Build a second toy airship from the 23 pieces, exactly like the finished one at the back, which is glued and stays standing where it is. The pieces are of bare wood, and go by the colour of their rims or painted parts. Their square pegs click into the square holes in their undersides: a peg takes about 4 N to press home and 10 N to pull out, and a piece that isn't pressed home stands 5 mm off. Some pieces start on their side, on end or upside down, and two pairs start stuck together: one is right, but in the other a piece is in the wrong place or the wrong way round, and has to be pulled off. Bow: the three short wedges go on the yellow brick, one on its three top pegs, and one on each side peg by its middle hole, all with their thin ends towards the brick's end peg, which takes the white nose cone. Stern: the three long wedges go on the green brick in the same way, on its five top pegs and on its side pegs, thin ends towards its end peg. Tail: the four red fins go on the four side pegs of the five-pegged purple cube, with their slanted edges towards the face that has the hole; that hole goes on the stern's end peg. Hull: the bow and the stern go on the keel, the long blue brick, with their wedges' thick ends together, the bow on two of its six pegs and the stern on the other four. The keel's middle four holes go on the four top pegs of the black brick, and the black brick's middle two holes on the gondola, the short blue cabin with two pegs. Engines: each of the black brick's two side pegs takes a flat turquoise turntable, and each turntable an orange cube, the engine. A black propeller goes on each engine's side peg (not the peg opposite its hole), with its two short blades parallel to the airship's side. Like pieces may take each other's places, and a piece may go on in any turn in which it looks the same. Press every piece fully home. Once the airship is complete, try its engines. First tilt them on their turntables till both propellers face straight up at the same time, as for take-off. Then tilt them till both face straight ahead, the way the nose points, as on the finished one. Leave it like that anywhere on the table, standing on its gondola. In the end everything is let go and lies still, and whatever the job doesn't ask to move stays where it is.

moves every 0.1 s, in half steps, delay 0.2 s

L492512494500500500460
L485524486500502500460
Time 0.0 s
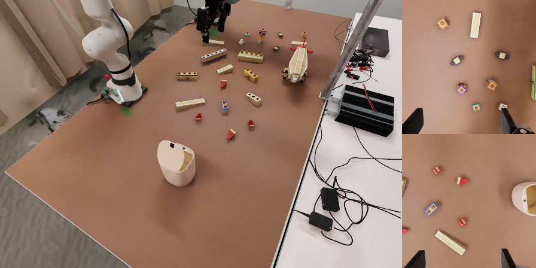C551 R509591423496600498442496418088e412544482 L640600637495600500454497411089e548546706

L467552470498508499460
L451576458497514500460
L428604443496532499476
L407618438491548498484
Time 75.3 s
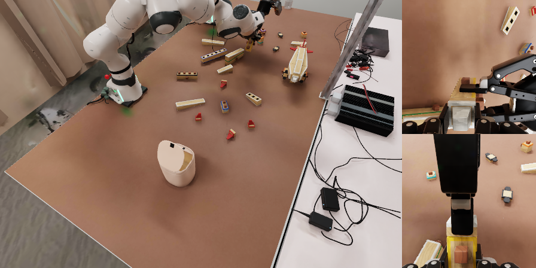C551 R574672570535570562587499451032e461581476 L577666573464574443464432436031e543550688

R501502496 L504496501
R501502496 L504496501
R501502496 L504496501
R501502496 L504496501
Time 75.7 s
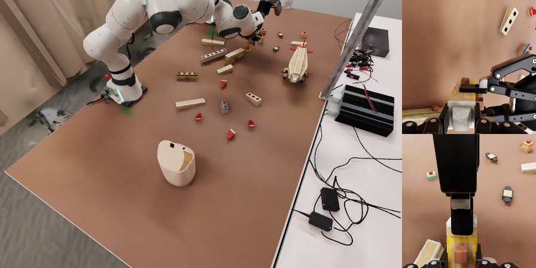C551 R574672570535570562587499451032e461581476 L577666573464573442464432436031e543550688

R501502496 L504496501
R501502496 L504496501
L504496501
L504496501
L504496501
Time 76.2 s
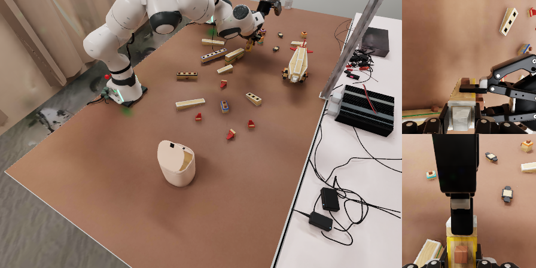C551 R574672569535570562587499451032e461581476 L577666573464573442464432436031e542550688

L503498500
L500502497
L500502497500500500514
L498502499500500500514
L498502499500500500514
L496502499502500501508
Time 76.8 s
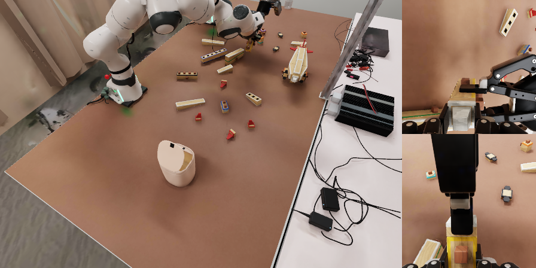C551 R574672569535571562587499451032e461581476 L577666572465573441464432436034e542550688

R508494496 L483504500
R511490496 L477506500501504506500
R511490496 L477506500501504506500
R511490496 L479506502501504506500
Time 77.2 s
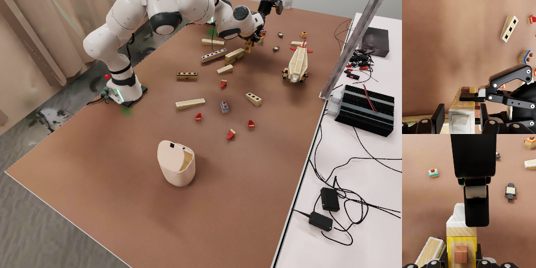C551 R573674570534571562588501452032e461582475 L580666572468574440464432436045e542550688

R509490494 L485506504
R508492496 L490506503
R505494496 L495506504
R501496498 L498506503
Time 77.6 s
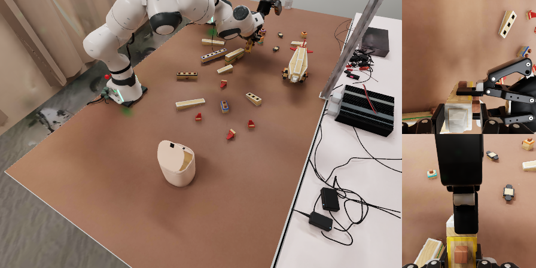C551 R574673569535571562587500451032e461582475 L577666572466573441464432437045e542550688

L500506503
L506492509
L512480517
R493512490494498501490 L527452540
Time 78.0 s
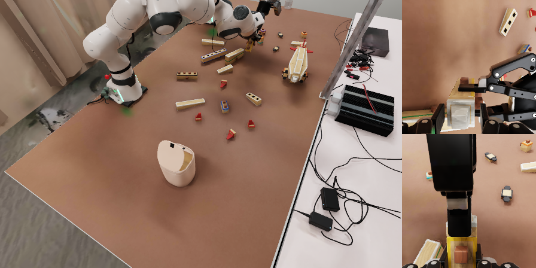C551 R574673569535570562587500451032e461582475 L577666572465573441464432437045e542550688

R490522480490496503490 L541422566
R479538464471492508490 L562418611
R470552450452486514490 L576424649
R465560436432480521490 L573448662
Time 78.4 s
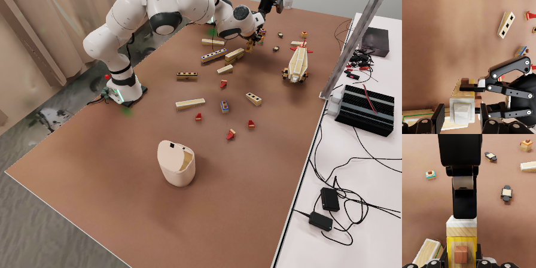C551 R574674568535571561587499451032e461581476 L581662575465572440465431437045e542549692

R466554432418478526490 L563470660
R472548434412476531490 L542484624
R478550436410474533490 L524490591505504496500
R490566450426478529490 L509494554505504496500
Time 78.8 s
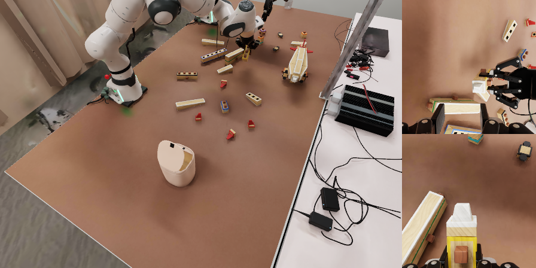C551 R567685559518590539593496464032e460577485 L593654596465571439467430437045e541545703

R502586461440484523490 L502494531504506495500
R512594477465492514490 L499496522504506495500
R519596484480498507490 L497496520504506495500
R520576487489502502490 L500496520504504495500
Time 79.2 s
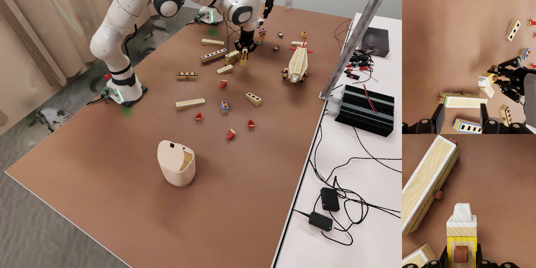C551 R562691553501600505598500479032e462580499 L595654602465571439467430437045e540544707

R518552486492504501490 L500496520504504495500
R516526489493504500490 L500494517504504495500
R514512495492504497490 L500492513
R512506497492502497490 L501494508
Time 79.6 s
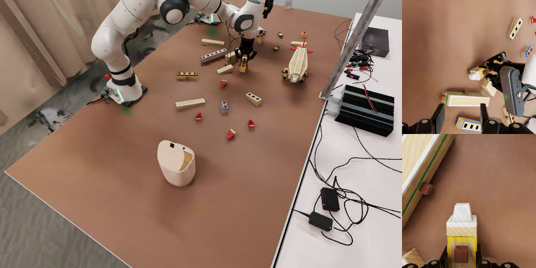C551 R563702551498600501598502480032e466587502 L595654603464572441465431437045e540544707

R510508497492502497490 L501496506
R508508496494502498490
R508510496493502500490
R507510498494502498490
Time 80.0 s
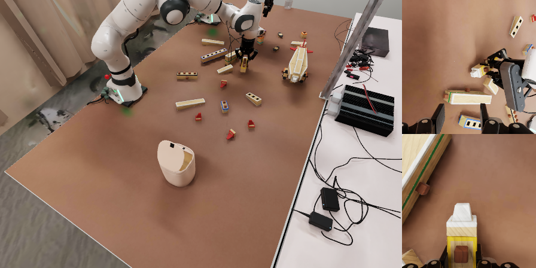C551 R564702551499600501598502480032e466588502 L595653605465573441463432437045e539543709

R506508499
R503506500
L501502496
L501502496
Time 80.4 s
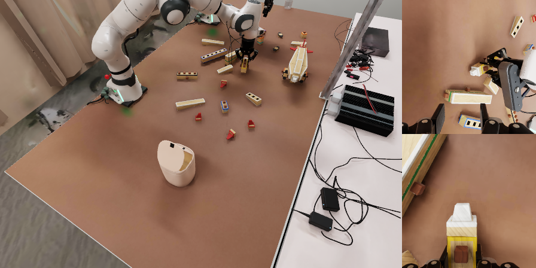C551 R564703551500600499598500479032e466588503 L595653605465573442464432436045e539543709

L501502496
L501502496
L501502496
L501502496
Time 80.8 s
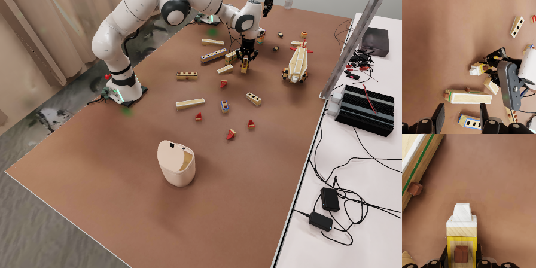C551 R565703551500600498598500479032e467589504 L595653605465573442464432436045e539543709

L501502496
R497508500 L501502496
R497514500503500500490 L501502496
R497518500 L501502496
R497520500 L501502496
R500522500 L501502496
R503520500 L501502496
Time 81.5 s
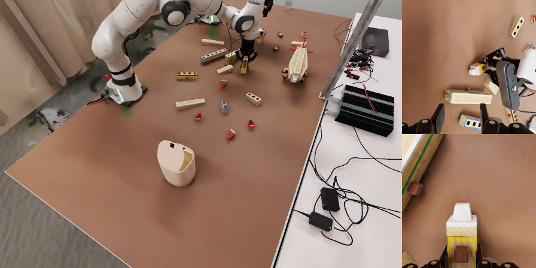C551 R564704551499600498598500479032e467590504 L595653605465573442464432436045e539543709

R504520501 L502502497
R506514502
R506508502 L502500497
R506504502 L502500497
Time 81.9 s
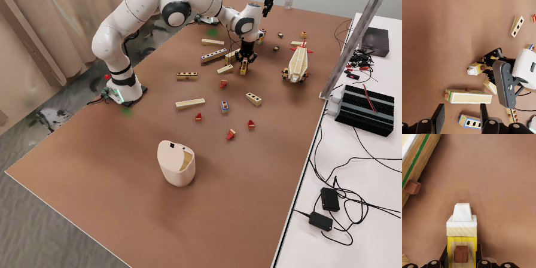C551 R564707551498600498598501479032e467591503 L595653605465573442464432436045e539543709

R506504502
R506504502
R506504502
R504504501
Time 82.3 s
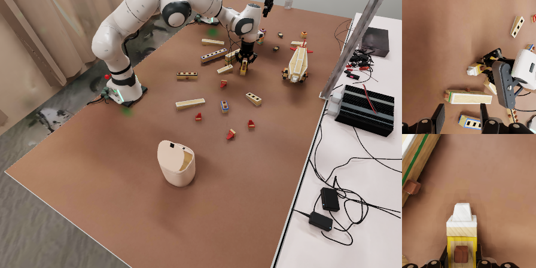C551 R564707551499600498598501479032e467591503 L595654605465573442464432436045e539543709

hold
hold
R496502499
R496502499
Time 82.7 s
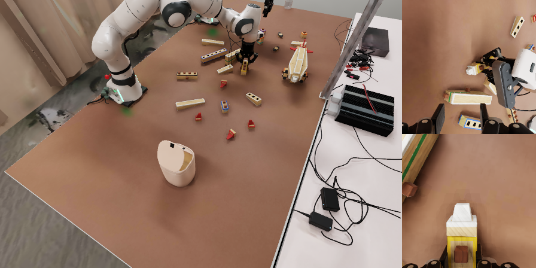C551 R565707551500600499598500479032e468591503 L595654605465573442464432436045e539543708

R496502499
R496502499
R497500500500500500514
R500498500500500500512
R500498500500500500512
R500498500500500500506
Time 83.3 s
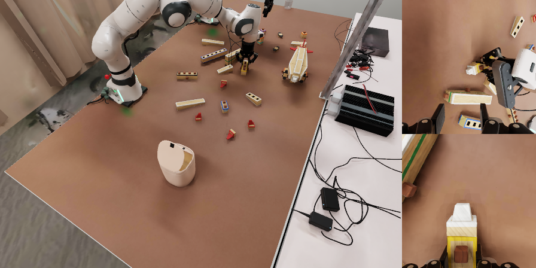C551 R565707551500600499598500479035e468591503 L595654605465573442464432436045e539543708

R500480500
R499462502
R498422499499502502500
R497386498499504502500
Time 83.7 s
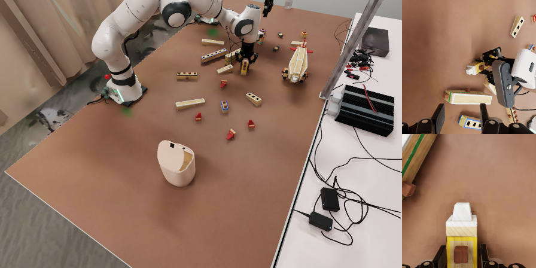C551 R565708551501600500598499479044e467591503 L595654605465573442464432436045e539543708

R492372471496532502505
R485372446494560501505
R477396430497580500500
R469422422497588500500
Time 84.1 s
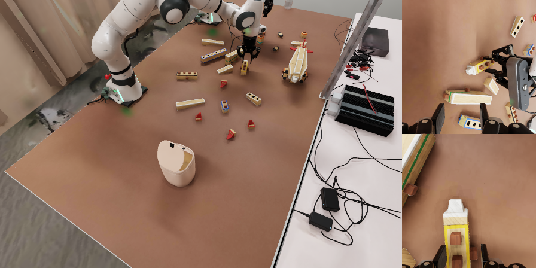C551 R568696549503600499596496471047e465586502 L595654605465573442464432436045e539543708

R465440416497592500500
R467450418498594499500
R471452418499594494500
R474452421500594493500
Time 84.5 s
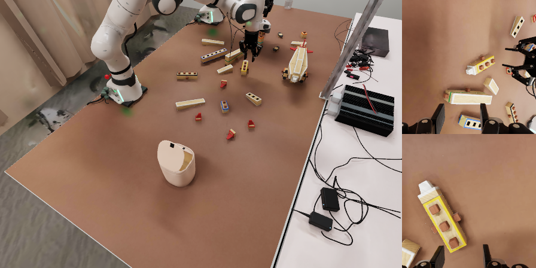C551 R567686536505600494573493432049e460577500 L595654605465573442464432436045e539543708

R476454419502594491500
R476456419503594490500
R477460418504594488500
R478462419505594486500
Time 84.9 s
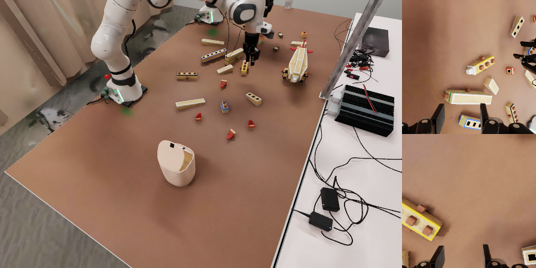C551 R566682522506599489531488406049e456571498 L595654605465573442464432436045e539543708

R479466422505592486500
R480468423506592485500
R482472427506592485500
R483476430508594483500
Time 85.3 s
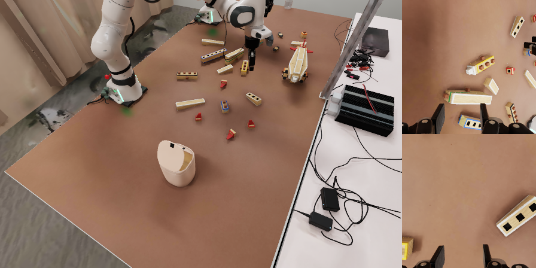C551 R565680507508599486482487402049e452566496 L595654605465573442464432436045e539543708

R485484434506592482500
R488490436507592480500
R491512446508576483500
R496530452508562486500
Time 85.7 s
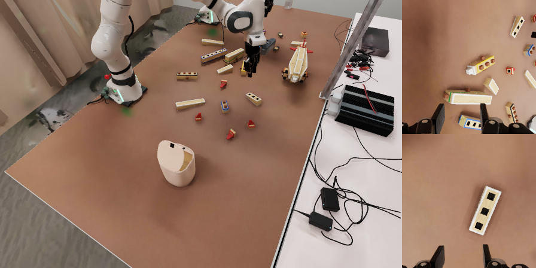C551 R564680493510598482438492422049e450564494 L595654605465573442464432436045e539543708

R498536473506538492500
R504538491505522496500
R510528507506510499500
R513518512506506499500
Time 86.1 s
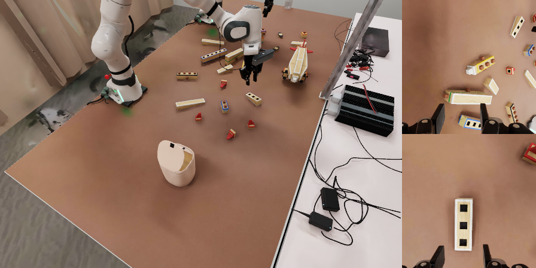C551 R562686483512597480417499444049e450564493 L595654605465573442464432436045e539543708

R515504514
R513494512
R514488511
R513486512
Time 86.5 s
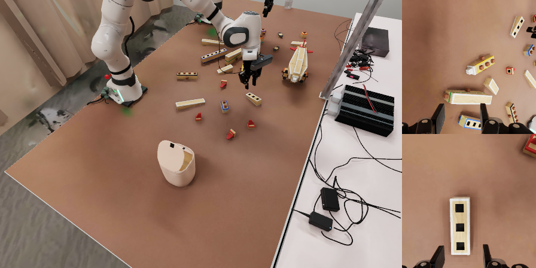C551 R562691483511598481416499445049e452566493 L595654605465573442464432436045e539543708

R513486512
R513486512
R513486510
R512488507
R505494504
